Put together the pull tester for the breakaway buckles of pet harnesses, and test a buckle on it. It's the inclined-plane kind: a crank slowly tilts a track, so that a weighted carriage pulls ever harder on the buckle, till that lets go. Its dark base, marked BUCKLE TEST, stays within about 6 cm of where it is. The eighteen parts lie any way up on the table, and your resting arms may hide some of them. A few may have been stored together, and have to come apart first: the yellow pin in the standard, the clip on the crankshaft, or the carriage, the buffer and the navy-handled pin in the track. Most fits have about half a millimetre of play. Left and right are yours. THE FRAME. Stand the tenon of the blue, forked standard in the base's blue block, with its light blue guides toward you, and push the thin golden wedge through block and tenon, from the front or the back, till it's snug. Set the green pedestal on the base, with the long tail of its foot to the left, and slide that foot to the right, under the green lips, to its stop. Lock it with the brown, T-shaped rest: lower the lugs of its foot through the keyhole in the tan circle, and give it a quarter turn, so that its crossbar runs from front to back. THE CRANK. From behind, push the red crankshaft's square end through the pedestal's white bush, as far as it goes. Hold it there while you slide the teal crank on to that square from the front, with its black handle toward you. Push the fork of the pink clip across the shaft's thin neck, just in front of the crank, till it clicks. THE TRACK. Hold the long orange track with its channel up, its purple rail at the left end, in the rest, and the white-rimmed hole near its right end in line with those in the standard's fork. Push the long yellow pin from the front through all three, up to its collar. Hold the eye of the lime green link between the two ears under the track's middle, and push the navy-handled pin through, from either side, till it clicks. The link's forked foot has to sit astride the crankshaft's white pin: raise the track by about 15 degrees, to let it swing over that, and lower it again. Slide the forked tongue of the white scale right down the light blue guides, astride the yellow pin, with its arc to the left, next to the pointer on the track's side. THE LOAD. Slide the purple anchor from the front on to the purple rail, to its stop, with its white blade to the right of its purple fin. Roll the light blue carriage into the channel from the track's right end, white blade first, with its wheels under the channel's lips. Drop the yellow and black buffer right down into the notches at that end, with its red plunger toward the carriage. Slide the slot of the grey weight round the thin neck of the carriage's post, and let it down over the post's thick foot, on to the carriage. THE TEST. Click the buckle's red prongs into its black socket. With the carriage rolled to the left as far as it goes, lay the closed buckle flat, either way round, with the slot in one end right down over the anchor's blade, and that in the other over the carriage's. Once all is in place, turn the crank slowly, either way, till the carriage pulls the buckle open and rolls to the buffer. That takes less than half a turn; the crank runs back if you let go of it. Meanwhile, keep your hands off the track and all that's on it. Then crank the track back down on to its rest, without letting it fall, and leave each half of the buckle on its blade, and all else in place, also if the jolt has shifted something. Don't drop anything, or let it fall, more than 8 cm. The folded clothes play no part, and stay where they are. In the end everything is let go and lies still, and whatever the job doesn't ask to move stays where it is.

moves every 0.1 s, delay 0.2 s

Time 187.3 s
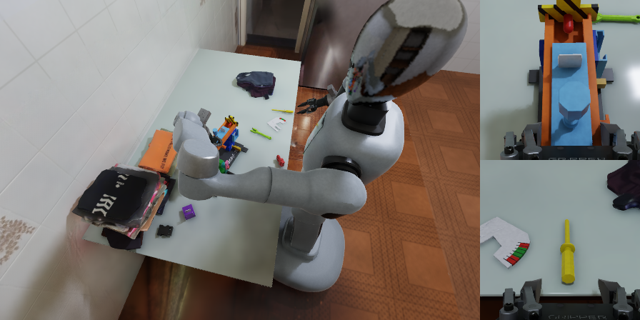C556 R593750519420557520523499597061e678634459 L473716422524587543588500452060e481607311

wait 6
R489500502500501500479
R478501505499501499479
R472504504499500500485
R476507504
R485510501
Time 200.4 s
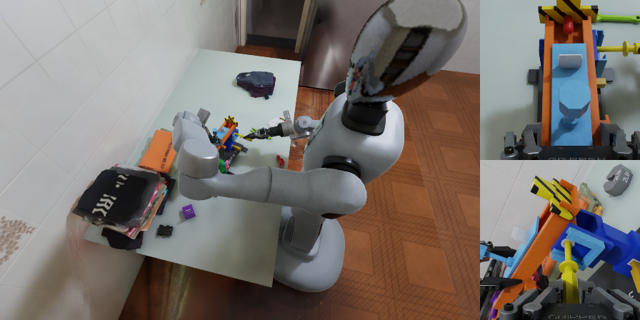C556 R507720433404529497525587542016e667690418 L473716422524587543588499452060e480608311

R494500504
R495500504
R495500504
R494500504
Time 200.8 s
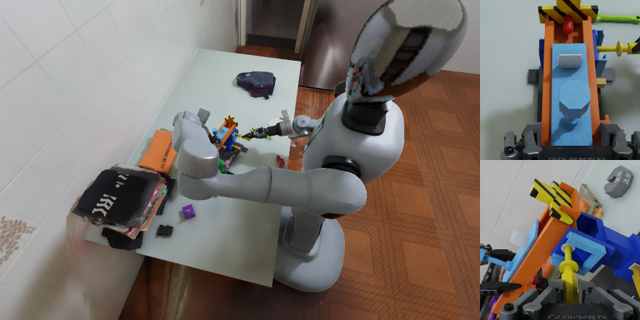C556 R505720434404529497525587543016e665692418 L473716422524587543588499452060e480608311

R495500503
R495500504
R494500504
R495500503
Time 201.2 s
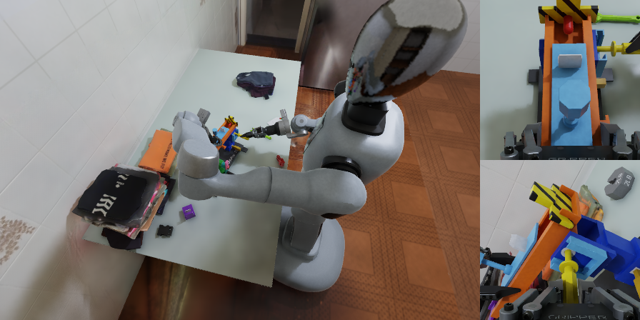C556 R503720435404529497525587542016e664694419 L473716422524587543588499453060e480608311

R495500504
R494500504
R495500504
R495499504
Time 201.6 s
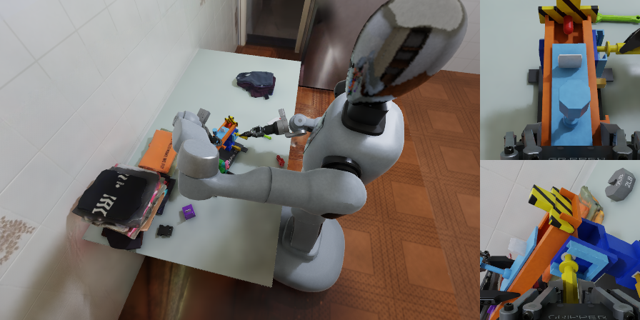C556 R501720436404529497525587542016e662695419 L473716422524587543588499453060e480608311

R494499504
R495500504
R496499504
R496499503
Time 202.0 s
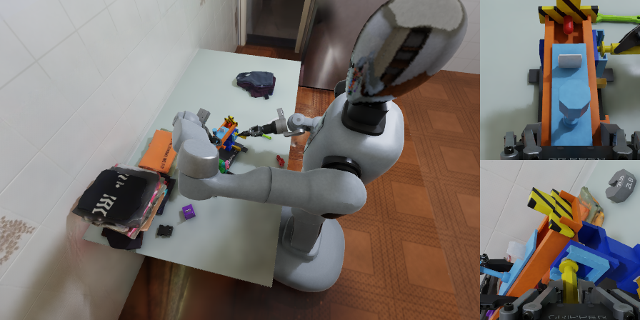C556 R500720437404529497525587542016e660697420 L472715422524587543588499453060e480608311

R496499503
R496499503
R497499503
R497499503
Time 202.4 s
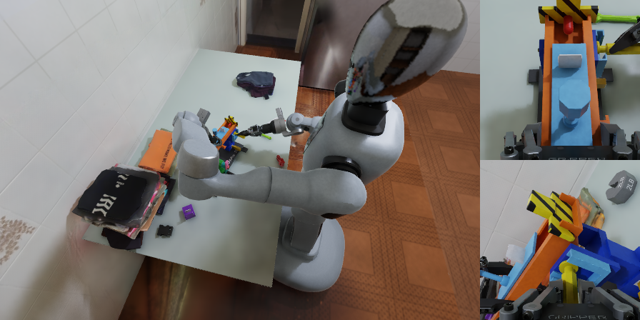C556 R498720438404529497525587542016e659698421 L473715422524587543588499453060e480608311

R497499503
R500500500
hold
hold
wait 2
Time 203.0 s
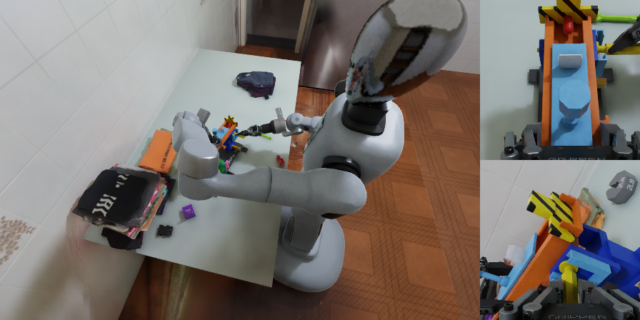C556 R498720438404529497525587542016e658698421 L472715422524587543588499453060e480608311

R500500501500500500520 L500500500500500500520
R500500500500500500520 L500500500500500500520
R500500500500500500517 L500500501500500500517
R500500500500500500505 L499501501501500500505
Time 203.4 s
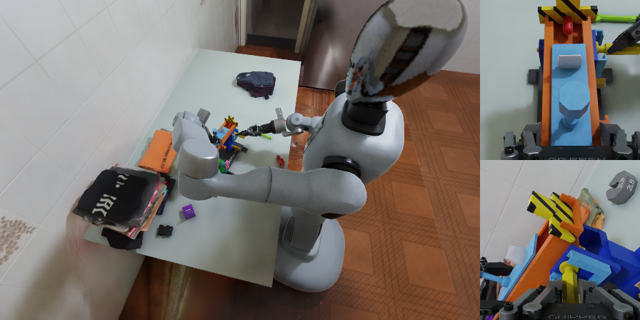C556 R498720438404529497525587542024e658698421 L473715422525587543588499452067e480608311

hold
L498501500
hold
hold
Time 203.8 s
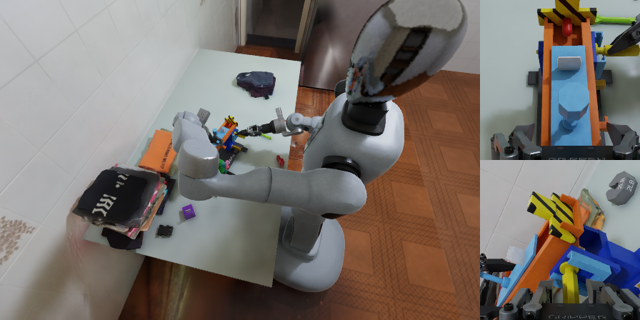C556 R498720438404529497525587542034e659697421 L473715422525586544588499452078e481607311

hold
R514496500 L496488493
R528492500 L492475487
R530492502503498498500 L490471486499503502500
R525493503506496498500 L494476487499507504500
R515497505512493497500 L495485491499512507500
R509504506516491496500e509482537 L495490494499516508500
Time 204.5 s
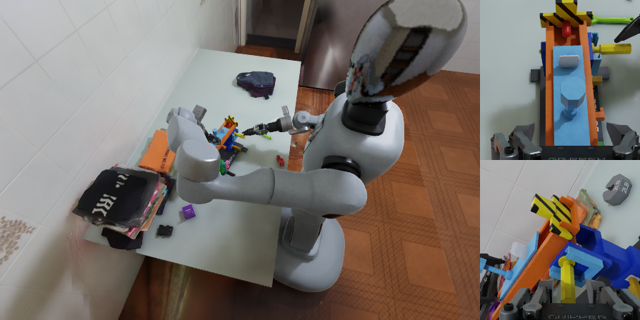C556 R507718439405530496525586545034e666691422 L470707418525587543586500449078e482603307

R505504507517490497500e505482542 L495495497498517509500e501496510
R506507506517489496500 L492496498499517509500e501498509
R506508507516489496505 L494497501499517508460
R506508508516489497505 L493500501498517509460
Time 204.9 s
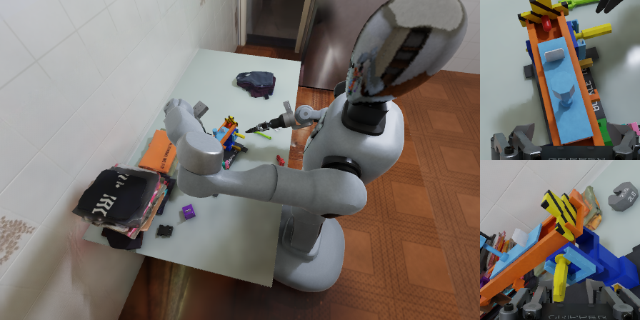C556 R510718441407535491521572566034e670683434 L468703415523591535572509431078e483599310

R506508508516489497500 L491501501499517510466
R505508508516489497500e498477537 L491503500499517509485
R505507507516488498500e496475537 L491504500498517509495e499504510
R505507506516487498500 L491504502498517509500e499506509
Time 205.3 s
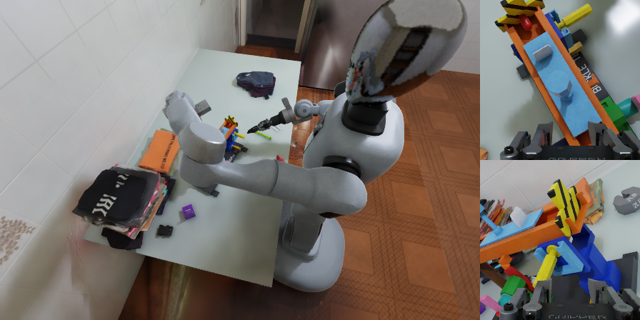C556 R512720444410541485511554583039e669677447 L466704416519594528550515415037e484598315

R505507507515488498500 L493504504499517508500
R505506508515488498500 L493504503499517508500
R505507507515487498500 L492504502499517509500
R505506507514487498500 L491504501498517509500
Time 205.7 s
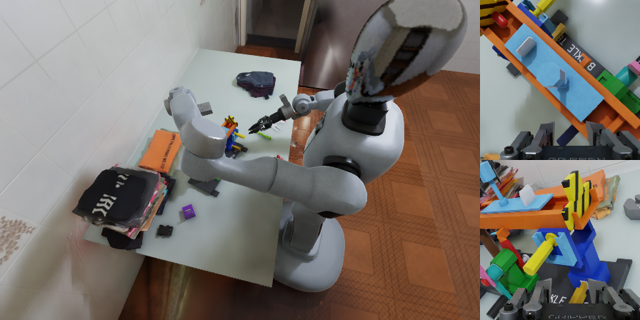C556 R514722446414546479495534594039e667668459 L462705416513597522525518405034e484599319

R505506508514487498500 L492503501498517509500e498506504
R505506508514487498500 L492503501499517509500e497509500
R505506508514486498500 L496503501499517508500
R505506507514486499500 L498503502499517508500
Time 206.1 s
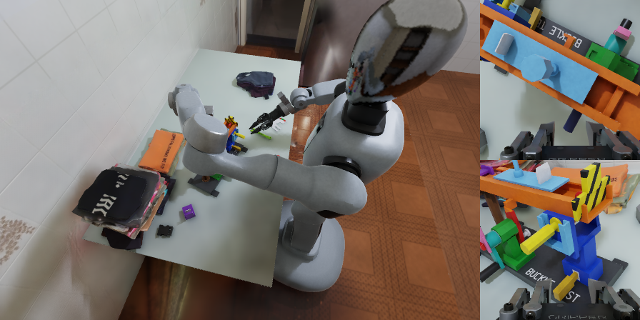C556 R516724449419553473477514596039e663660469 L458707416504599517498517401034e484599322

R505507508514486499500 L498502502498518508500
R505507508513485498500e484475522 L497501499498518508500e498505497
R504506509513485498500e482474522 L499501500498517509500e496507494
R505506509513485498500 L502501500499517508500
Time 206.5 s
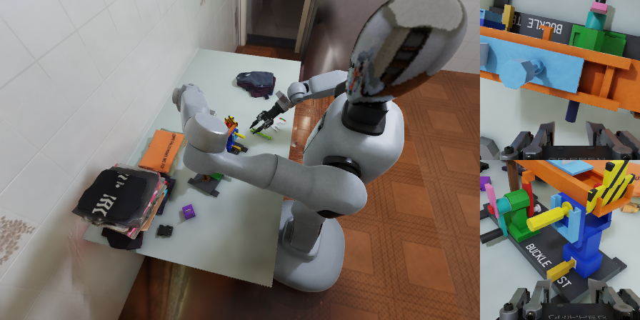C556 R518727451426560468457495590039e657651477 L456708417495599515471513405034e484599323

R506507508512485498500 L506501501499511504500
R505506509512485499500 L503500499
R504506510512485499500
R504506510512485498500 Le497507496
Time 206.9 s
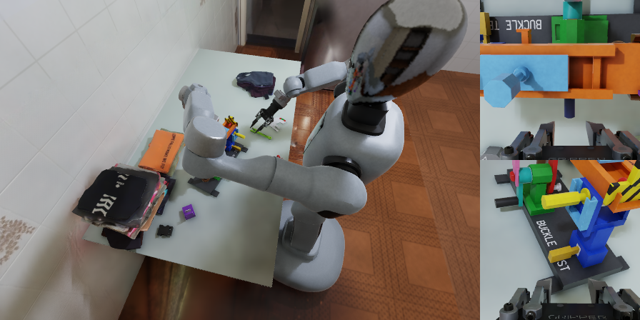C556 R519729454435567464438481576039e650642485 L456709416489598514453508412034e483601321

R504506509512484498500 Le497508496
R504505509511484498500
R504506510511484498500
R504506511511483498500
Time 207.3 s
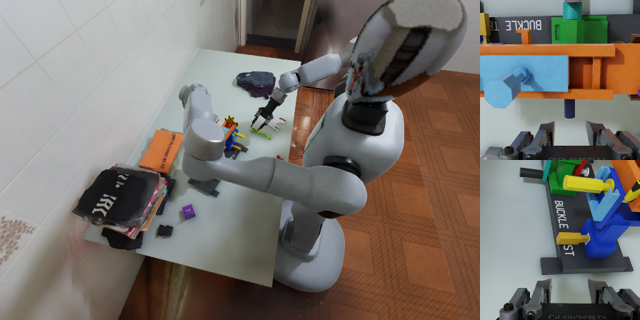C556 R521731457444574462423471556039e642633490 L457709416489598514453507412034e483602321

R505507510511483498500
R505507511511484498500e479486506
R505507510510484497500e480489505 Le497508496
R503505509509483498500 Le497509495
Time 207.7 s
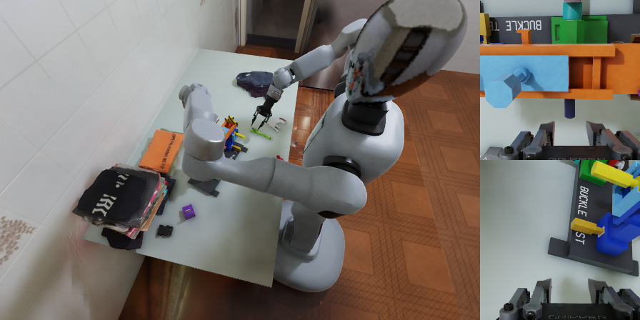C556 R522733461455581462411465530039e631623494 L457708416489598514453507412034e483603321

R502505510509482498500
R503506510509483497500
R502505511509483497500
R502505510508482497500
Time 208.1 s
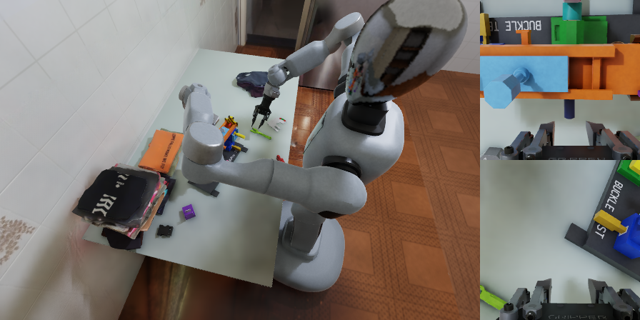C556 R524735465467587464406465503039e621617496 L457709416489598514453507412034e482604320

R502505511508482497500
R502506511508483496500e476494501
R501505510507483496500e476496500
R500505509506482496500 Le498506497
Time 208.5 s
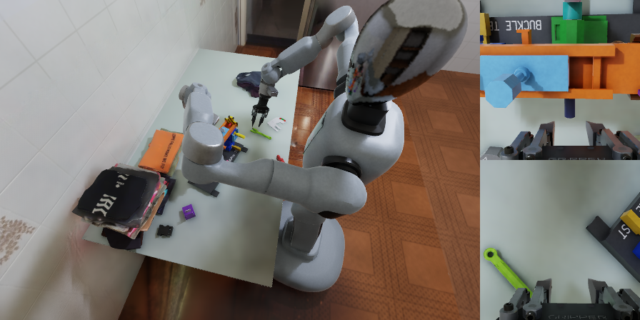C556 R525737469479592468408470474039e610611497 L457708416489598514453507412034e482605320

R500505510507482496500 Le498507496
R500505510507482496500
R500505510506482495500
R499505510506483495500
